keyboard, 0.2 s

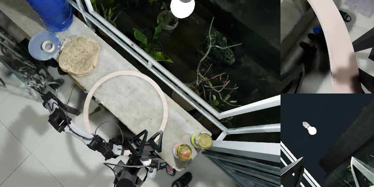R 46 700 11, 47 -45 76, 69 72 0, 83. L -140 1358 -78, 62 78 -13, -19 -1 -98, 79. Camera 1352, 0 97 22, 100 0 0

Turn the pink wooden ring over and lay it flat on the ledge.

L> a25 r25 w6
